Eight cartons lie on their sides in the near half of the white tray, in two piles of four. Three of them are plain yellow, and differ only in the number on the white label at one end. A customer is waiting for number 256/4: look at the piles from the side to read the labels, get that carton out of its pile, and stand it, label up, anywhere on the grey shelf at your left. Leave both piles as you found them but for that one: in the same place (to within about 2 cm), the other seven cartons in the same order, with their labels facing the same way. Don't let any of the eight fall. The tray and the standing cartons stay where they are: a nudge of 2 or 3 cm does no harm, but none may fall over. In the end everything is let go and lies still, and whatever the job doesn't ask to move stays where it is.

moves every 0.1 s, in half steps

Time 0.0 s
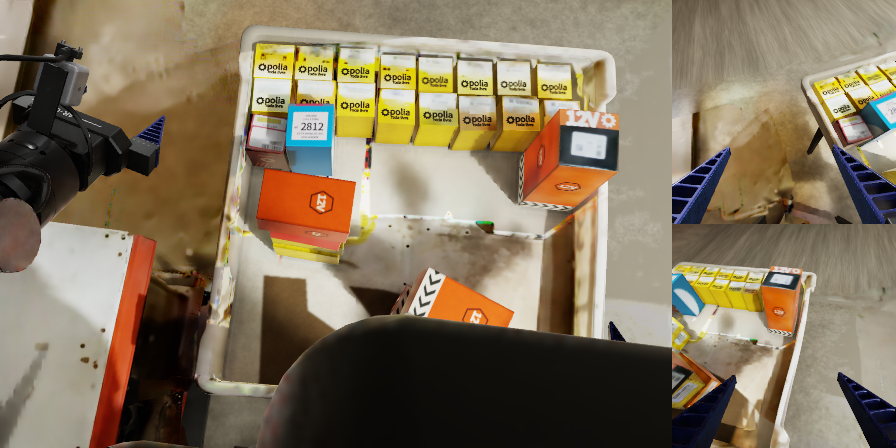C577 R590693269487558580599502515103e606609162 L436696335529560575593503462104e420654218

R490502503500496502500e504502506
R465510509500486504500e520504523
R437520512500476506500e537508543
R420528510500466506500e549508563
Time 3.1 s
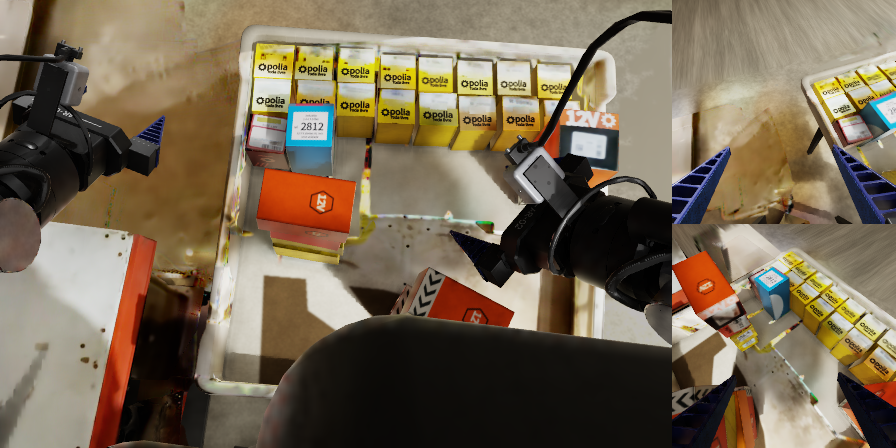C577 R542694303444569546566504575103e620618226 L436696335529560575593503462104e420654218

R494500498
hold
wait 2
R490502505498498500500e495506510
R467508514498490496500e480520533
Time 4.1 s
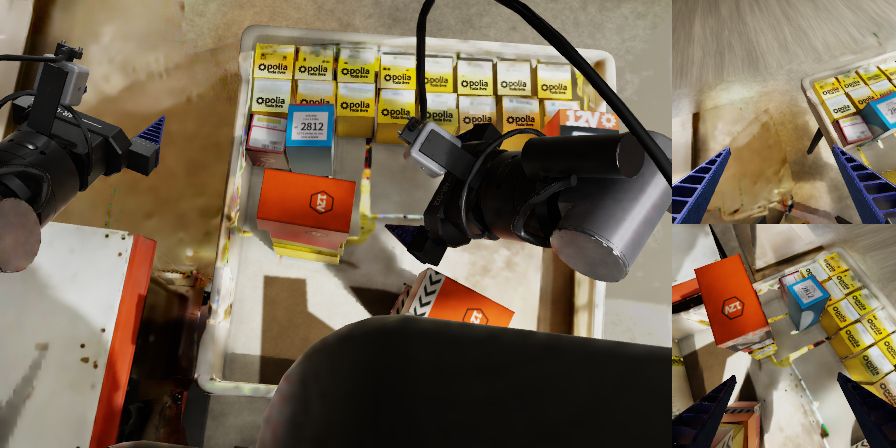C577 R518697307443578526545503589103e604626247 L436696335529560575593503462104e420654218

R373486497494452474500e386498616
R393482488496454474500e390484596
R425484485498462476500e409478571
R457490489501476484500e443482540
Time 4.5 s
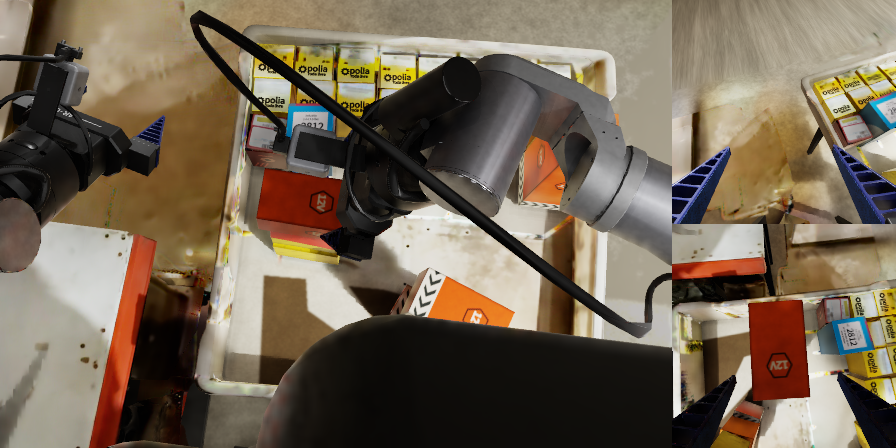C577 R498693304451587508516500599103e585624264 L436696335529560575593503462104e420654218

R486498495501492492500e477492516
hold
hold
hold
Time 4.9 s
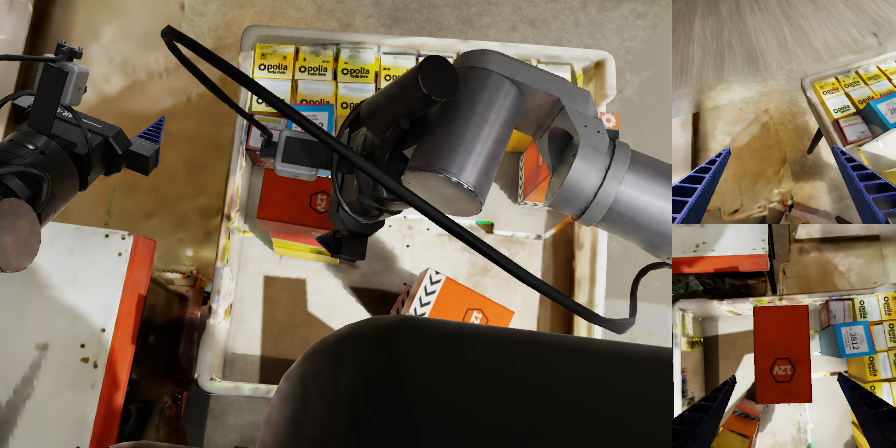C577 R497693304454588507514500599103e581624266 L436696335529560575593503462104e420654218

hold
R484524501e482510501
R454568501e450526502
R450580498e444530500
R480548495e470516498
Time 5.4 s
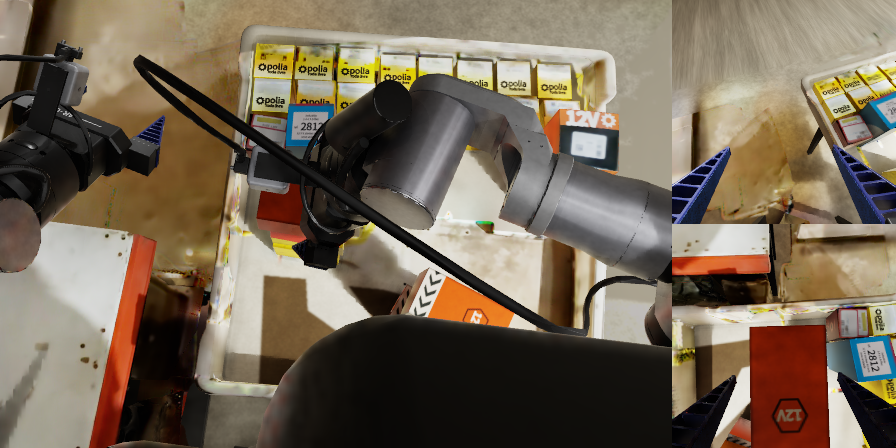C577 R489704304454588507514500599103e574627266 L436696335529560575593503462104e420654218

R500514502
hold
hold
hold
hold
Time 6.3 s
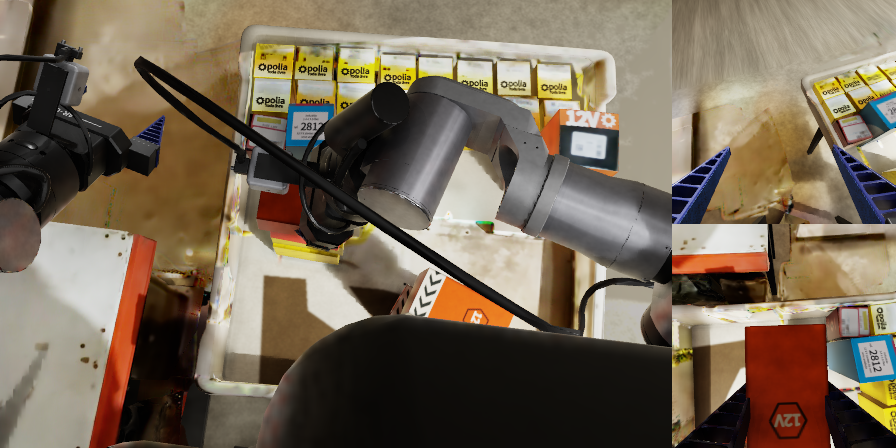C577 R489705304454588507514500599059e574628266 L436696335529560575593503462104e420654218

R500500500500500500460
R500500500500500500460
R500496500500500500460
R500492500500500500460
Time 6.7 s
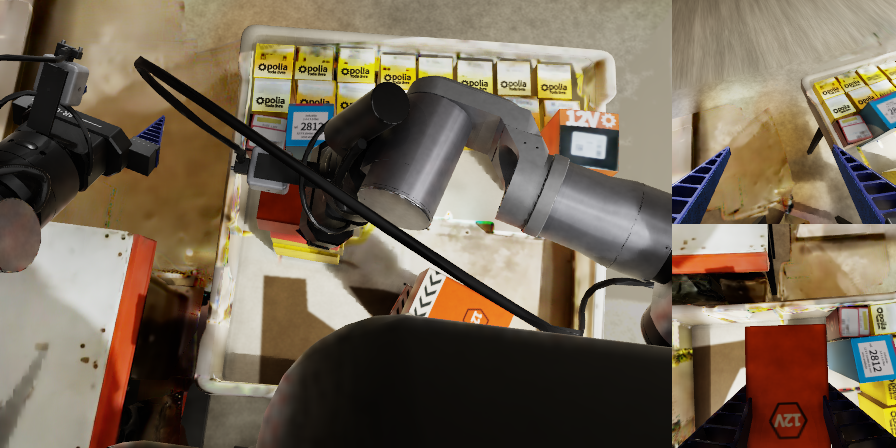C577 R489705304454588507514500599057e574628266 L436696335529560575593503462104e420654218

R500492500
R500494500
R498496500
R498496500
R498496500
R498496500
R498496502
hold
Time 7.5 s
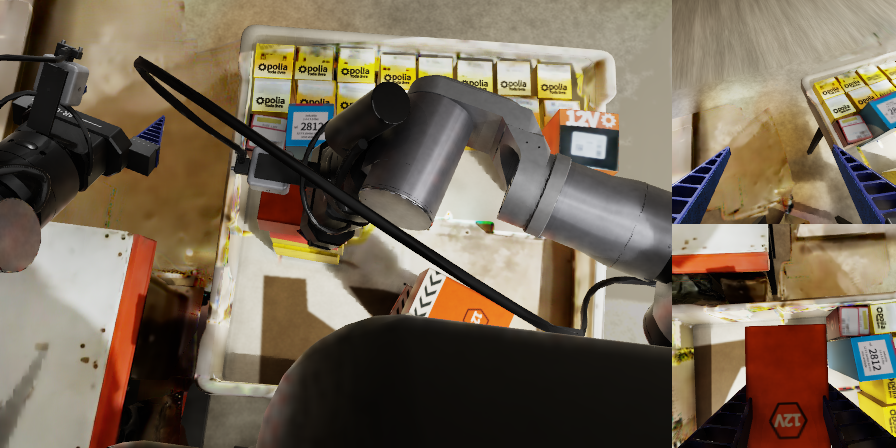C577 R490704304454588507514500599056e575626267 L436696335529560575593503462104e420654218

R534472534498506498490e514484505
R598414587492514499490e543454513
R614392604494518500490e551446514
R561434562500512500490e528470506
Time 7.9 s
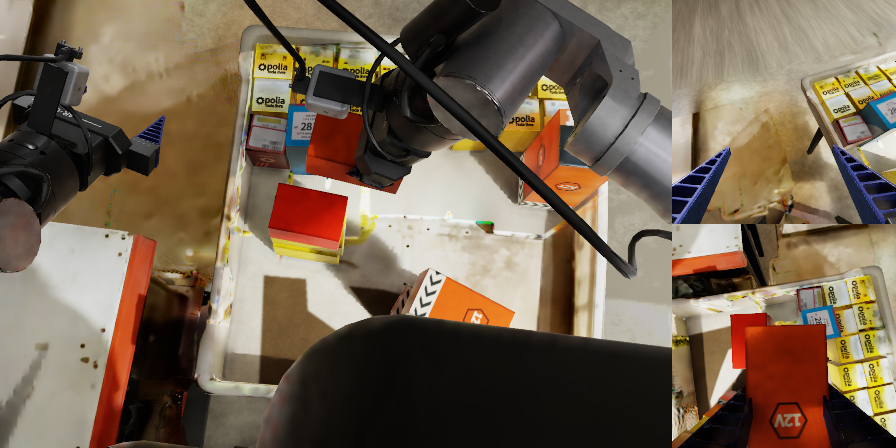C577 R506690318455589507523503597056e581620268 L436696335529560575593503462104e420654218

R509486507
R498502496
hold
hold
R504524502500502502490e502512494
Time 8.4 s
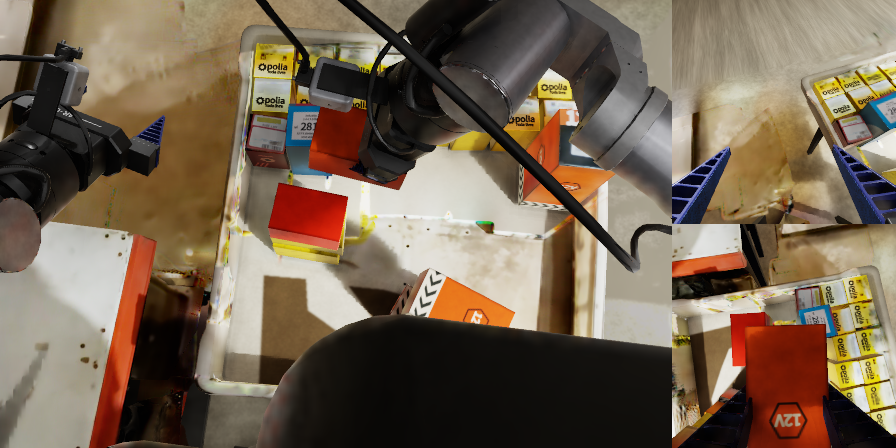C577 R506689318455589507523504597056e581621268 L436696335529560575593503462104e420654218

R521586509498510504490e501536480
R551662508498518502490e497564462
R586714490498522496490e496582444
R606724462499520492490e495580436
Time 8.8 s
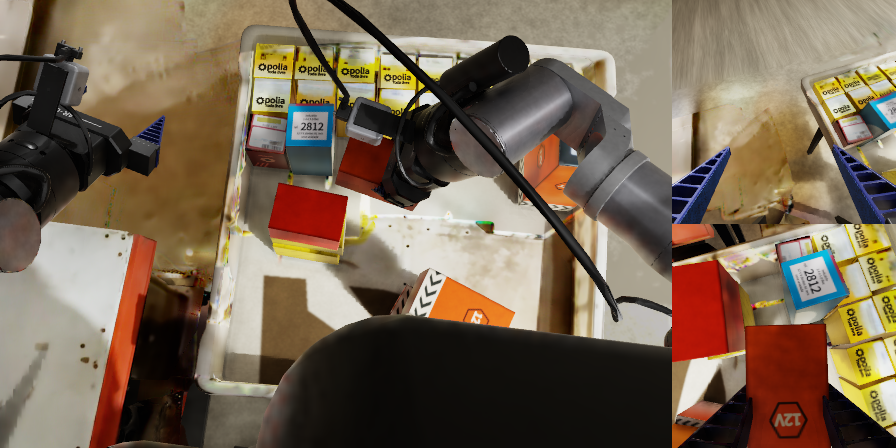C577 R517722319455588513533503594056e581632261 L436696335529560575593503462104e420654218

R602692445501516488490e496566442
R573626453501510488490e495542460
R529550478e495516484
R504508498
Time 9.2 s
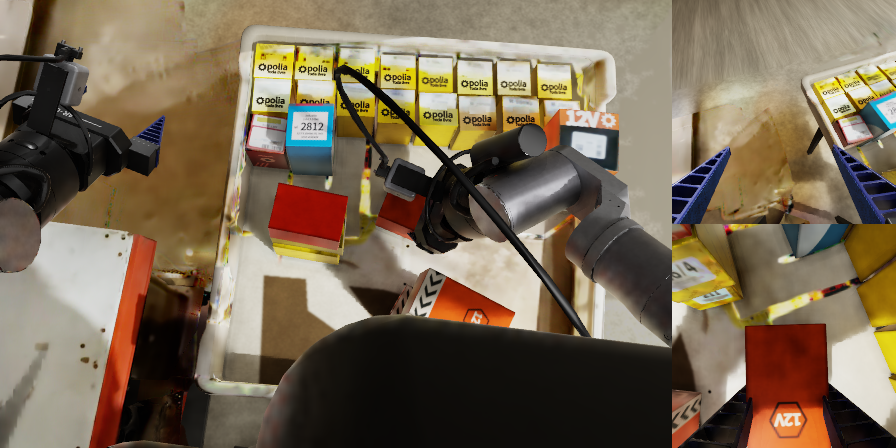C577 R529744311461591516539500592056e580640253 L436696335529560575593503462104e420654218

hold
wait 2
R500502502
R500506502
R500506500
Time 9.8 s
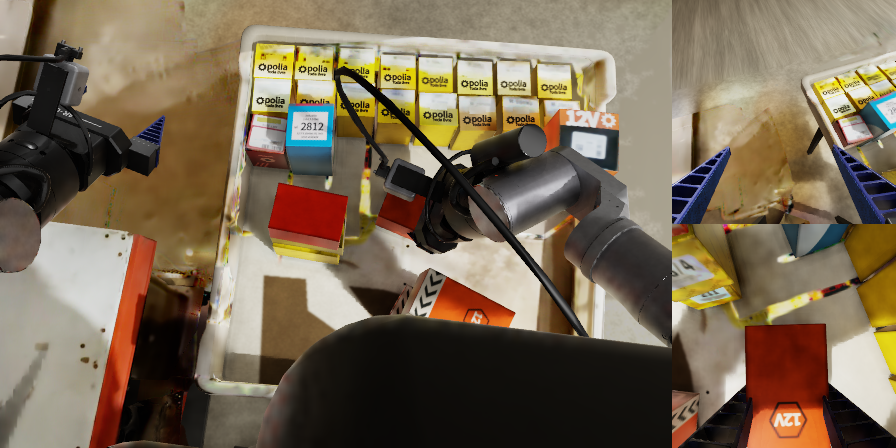C577 R529744311461591517539500592056e580640253 L436696335529560575593503462104e420654218

R498502500500500502536
R498500500500500502536
R500500500498500500530
R502502498498500500510
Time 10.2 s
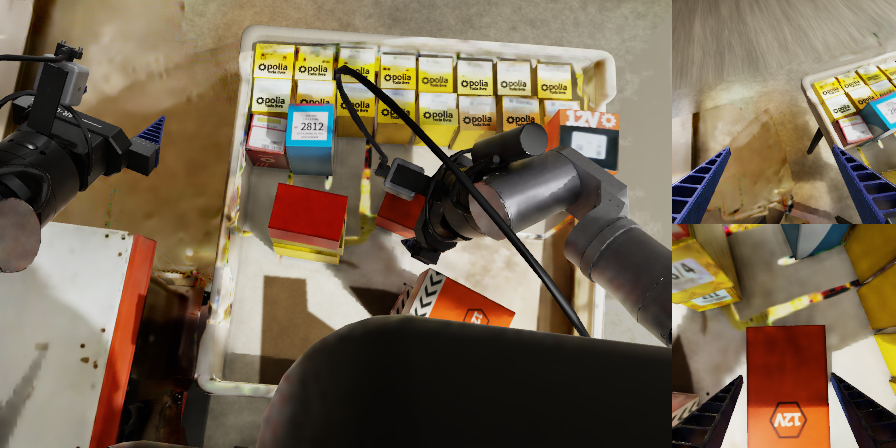C577 R529744312461590516538500592090e579640253 L436696335529560575593503462104e420654218

hold
hold
hold
hold
hold
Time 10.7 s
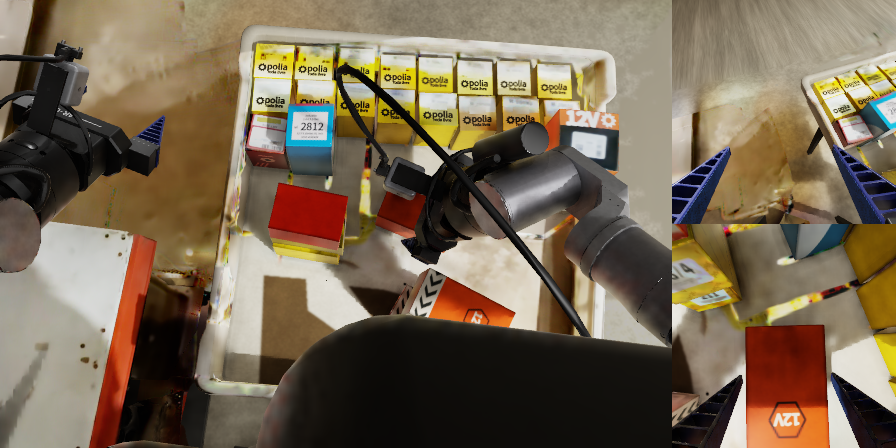C577 R529744312460590516538500592090e579640254 L436696335529560575593503462104e420654218

R492490503500498500500e502496504
R473464512504494502500e509484513
R445428522506488506500e516468527
R427402515509480507500e520454535
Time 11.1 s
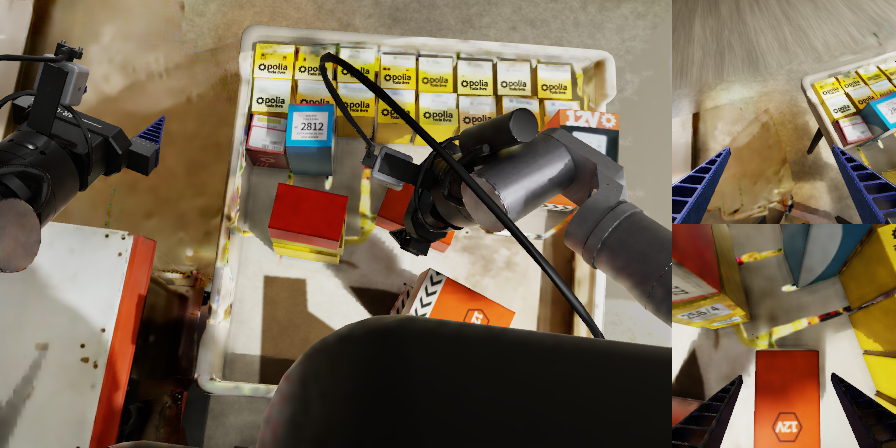C577 R522734314457589516534499594090e581636257 L436696335529560575593503462104e420654218

R419392496506478506500e523444538
R426396469502476504500e523438538
R438408450500476502500e522436534
R462426441498480498500e520442527
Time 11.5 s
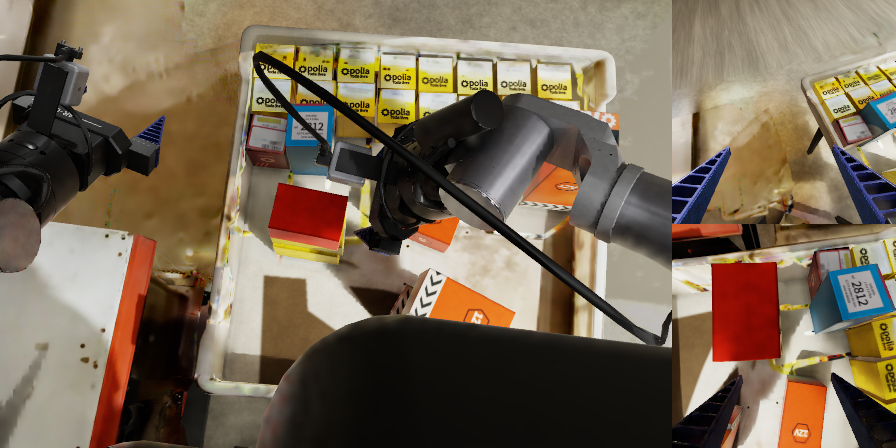C577 R508715308453588511520499598090e586624264 L436696335529560575593503462104e420654218

R478446441496484496500e515454519
R489468461498488498500e509470511
R497488482e504486506
R500498496
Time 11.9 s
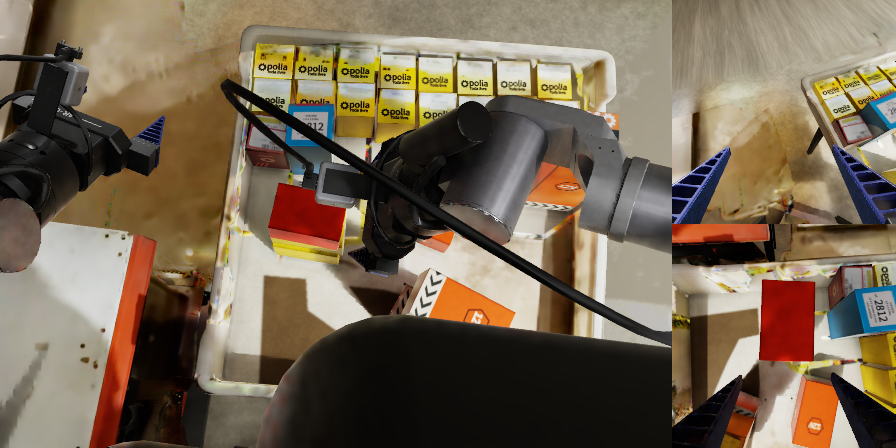C577 R506709301453588507514500599090e588619266 L436696335529560575593503462104e420654218

hold
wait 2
R490506503e490504503
R465522511500504500500e463518509
R439540516500508500500e435532511
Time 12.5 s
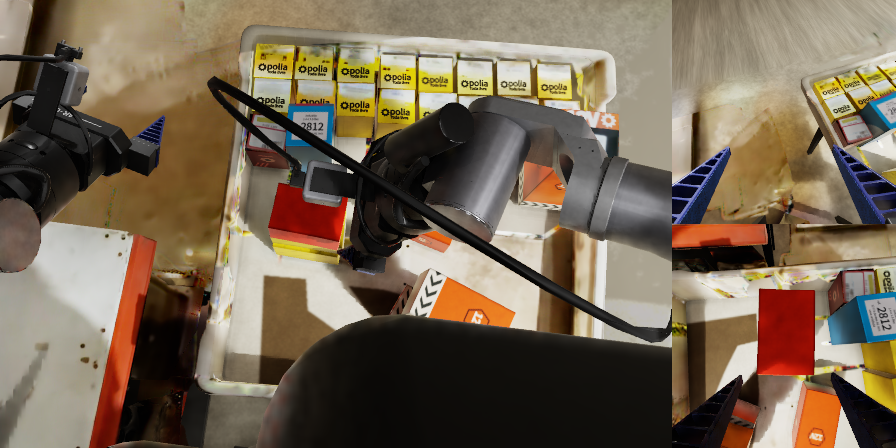C577 R501712302453588507516500599090e583621267 L436696335529560575593503462104e420654218

R427548517500508500500e418538508
R433546511500506498500e422534504
R456532505e446520500
R484514503e480508499
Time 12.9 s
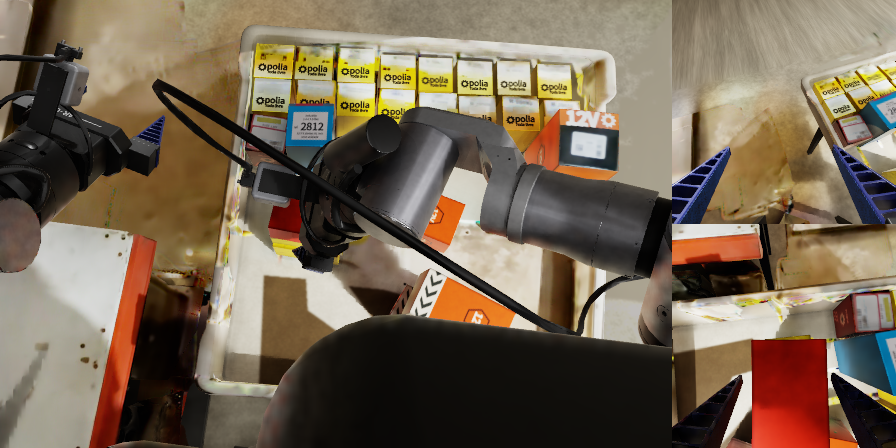C577 R489719304454588509519500598090e570626268 L436696335529560575593503462104e420654218

R502506504
hold
hold
hold
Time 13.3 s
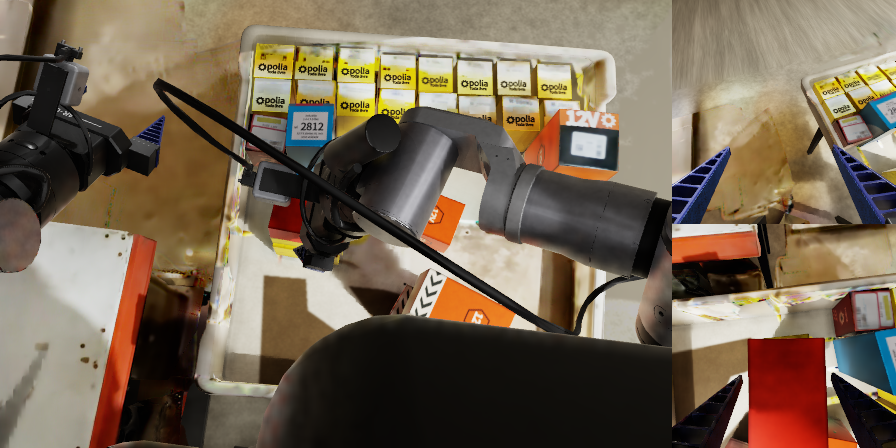C577 R489720304454588509519500598090e569627268 L436696335529560575593503462104e420654218

R500500500500502500460
R500500500500502500460
R500500498500500500460
R500500500500500500460
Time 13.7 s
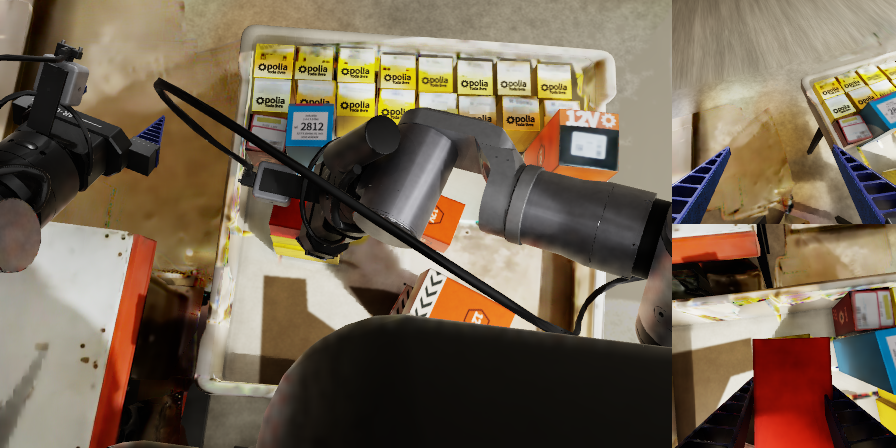C577 R489720304454588509520500598059e569627268 L436696335529560575593503462104e420654218

R500500500500500500460
R500500500500500500460
R500496500500500500460
R500492500
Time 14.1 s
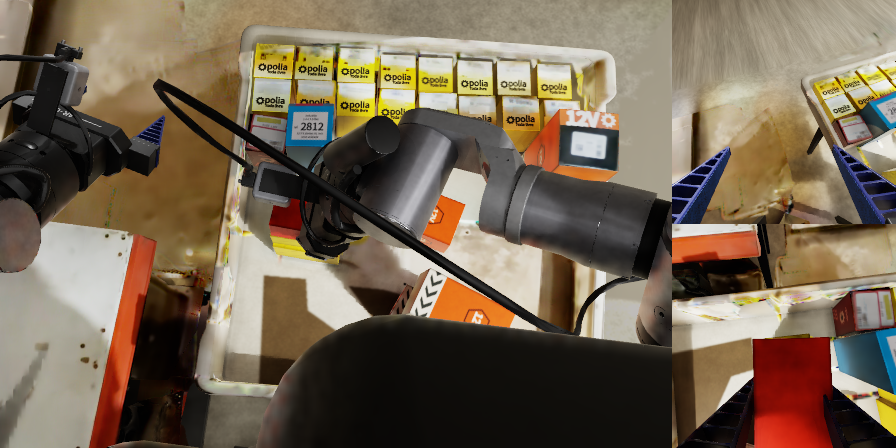C577 R489719304454589509519500598058e569627268 L436696335529560575593503462104e420654218

R500492502
R498494502
R496496502
R498496502
R498496502
R498496502
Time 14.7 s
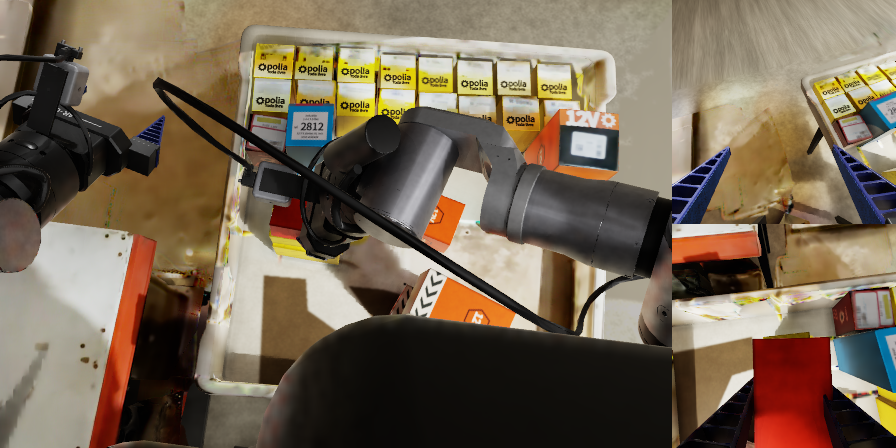C577 R489719304454589509519500598058e570626268 L436696335529560575593503462104e420654218

hold
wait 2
R515492509500504500490e510498499
R552474530498514496490e536490497
R602448555495526492490e566480493
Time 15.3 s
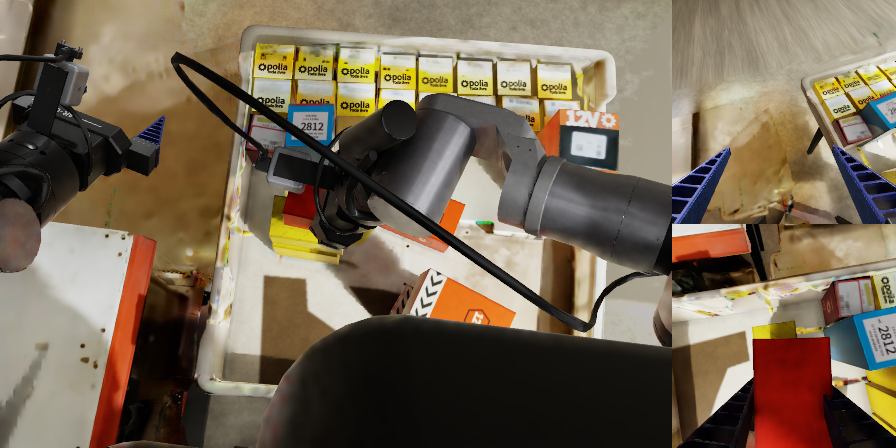C577 R497715308457590511526501597057e575624267 L436696335529560575593503462104e420654218

R643420570495536490490e589468488
R670398572499540488490e601458479
R679386564503540486490e600454471
R668388548505536486490e586454468
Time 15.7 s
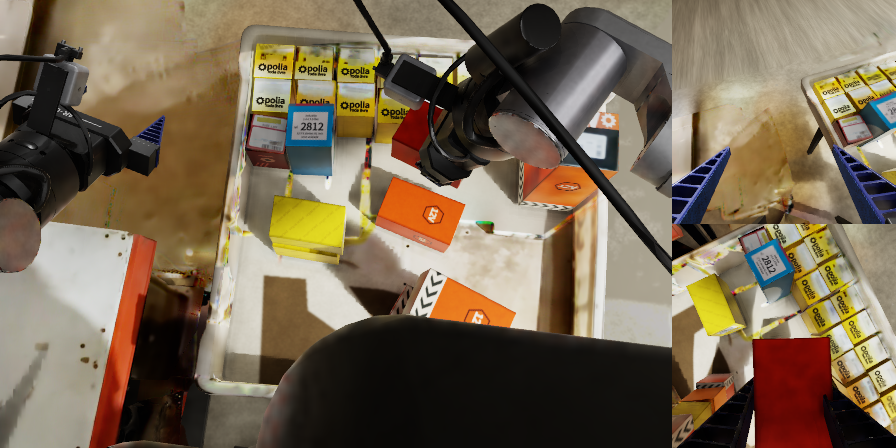C577 R533694322471593521552497585057e594616264 L436696335529560575593503462104e420654218

R638406530505528488490e566460469
R585438514503516492490e541476479
R530476502502506496490e515492491
R502498496
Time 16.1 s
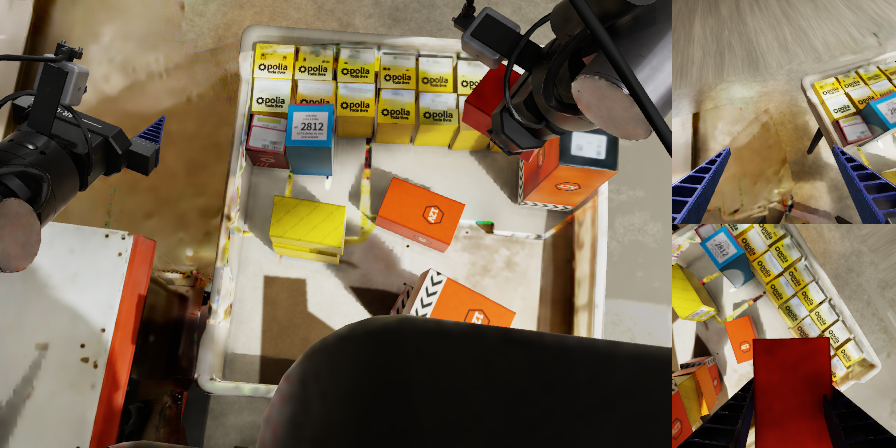C577 R548683325479594526561492579057e602611260 L436696335529560575593503462104e420654218

R500504496
R502504498
R502504498
R502504498
hold
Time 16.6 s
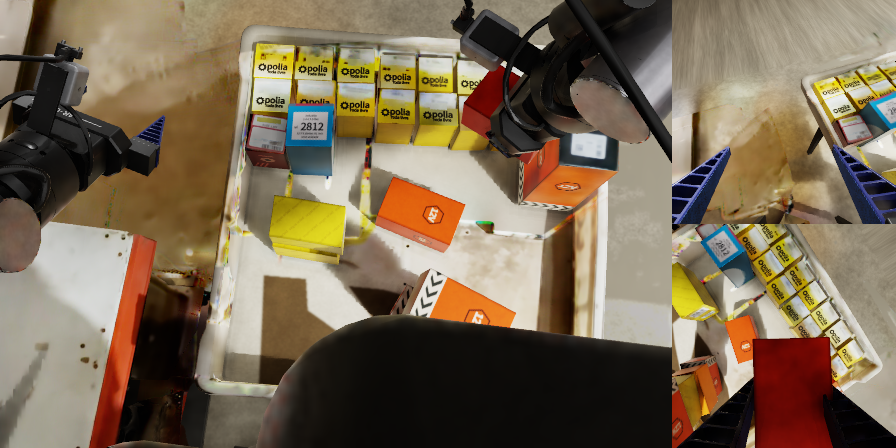C577 R548683325479594526561492579057e602611260 L436696335529560575593503462104e420654219

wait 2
L516504501498504500500e502502506
L558512502494514498500e506504522
L614522500488528499500e511506543
L664530490482544501500e518506563
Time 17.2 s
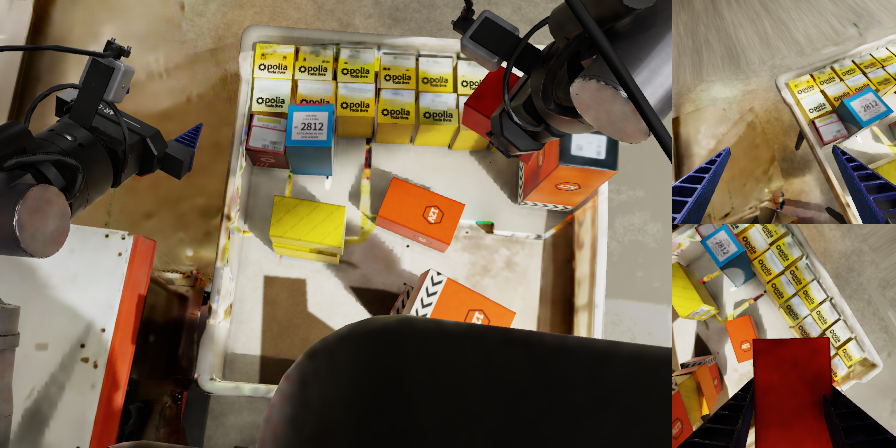C577 R548683325479594526561492579057e602612260 L452700334539565566586499449104e422654225

L693530474480556505500e524504581
L699530452479564512500e530500590
L690530430477570520500e537492598
L663530416480574529500e541484601
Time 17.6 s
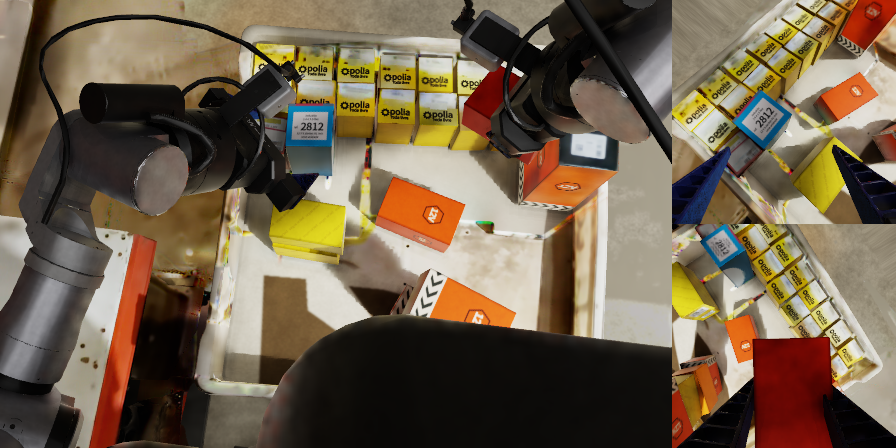C577 R548683325479594526561492579057e602612260 L491707323554578531554495416104e428654243

L620530409485574539500e543476599
L572528413487570549500e543468593
L527524430494564553500e542462587
L491518453498556554500e539460575
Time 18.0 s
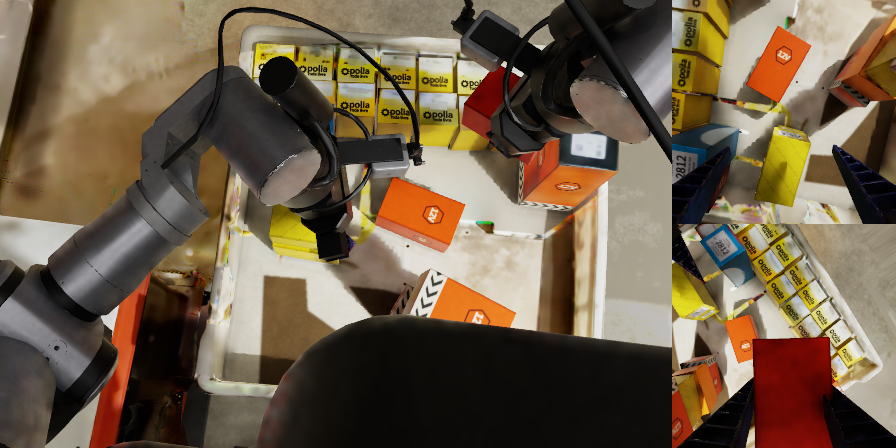C577 R548683325479594526561492579057e602612260 L504712306531595501509498400104e436647261

L464512472502544552500e536460562
L457502491503534546500e530464550
L460496501505526536500e523472536
L474494506504514522500e514482521
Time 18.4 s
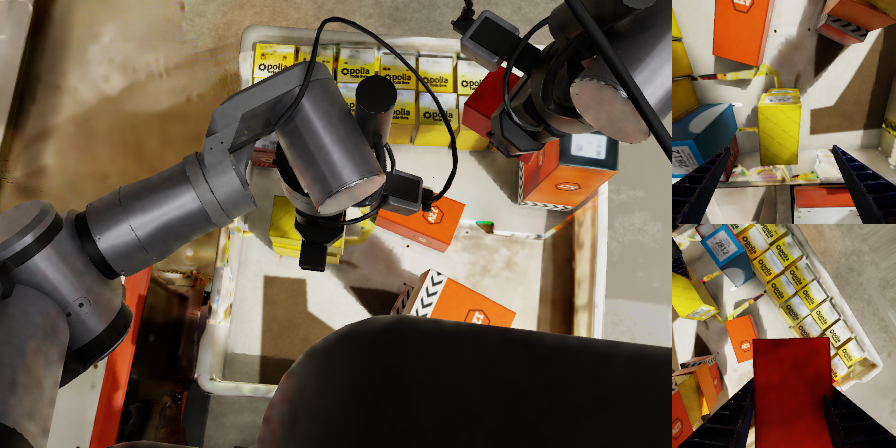C577 R548683325479594526561492579057e602612260 L496713304502600499487499401104e442641270

L490498503503506508500e507492508
hold
hold
hold
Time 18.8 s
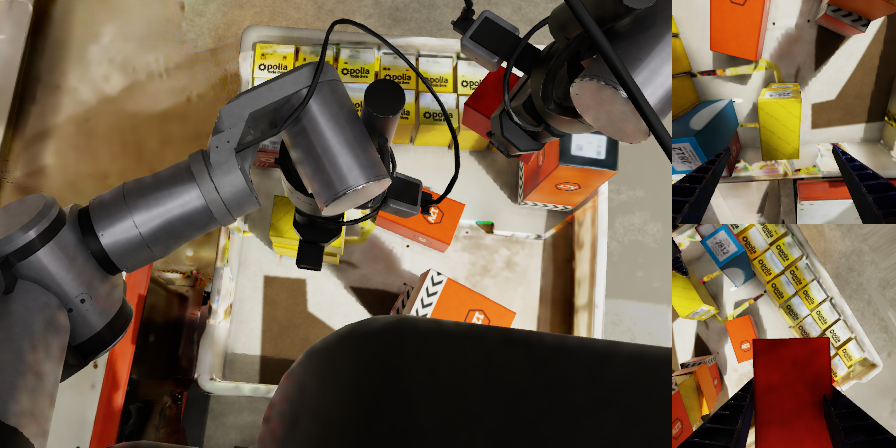C577 R548683325479594526561492579057e602612260 L496712304500600500485500401104e443640271

hold
L502512502498498502500e508500501
L508538499498498504500e526504500
L514566499499500508500e544508497
L510584497501502514500e558508494
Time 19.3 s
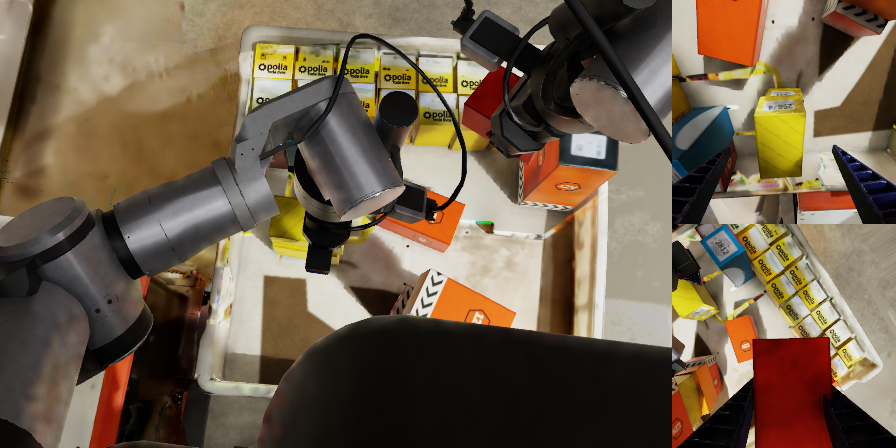C577 R548683325479594526561492579057e602612260 L497722304496600499486499401104e448641270

L502584500503502516500e560506494
L496568500503502514500e552504492
L492542503503502510500e534500496
L496516502e514500499
